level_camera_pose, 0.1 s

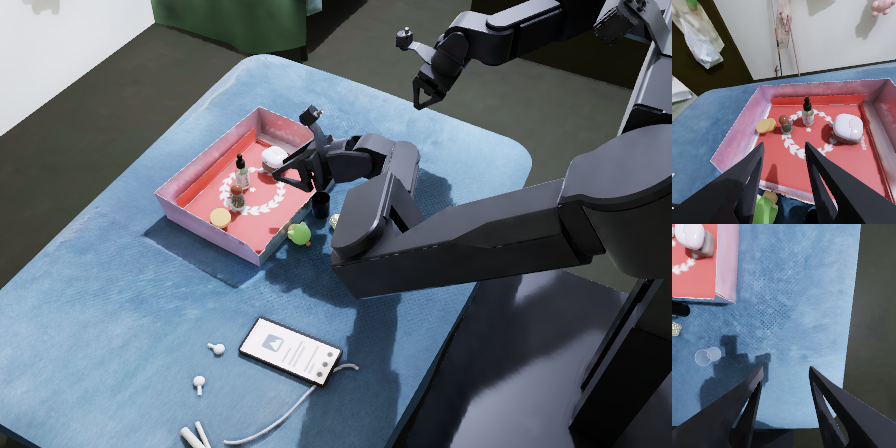R 178 781 1039, -31 94 16, 47 1 88, 51. L -93 807 859, -89 39 21, 32 23 92, 46. Camera 928, 0 74 67, 100 0 0
R545695510469594516547501588051 L477702465411539521532523592046

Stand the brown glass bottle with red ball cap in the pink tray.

R545695510469594516547501588050 L476702464411540521532523592047
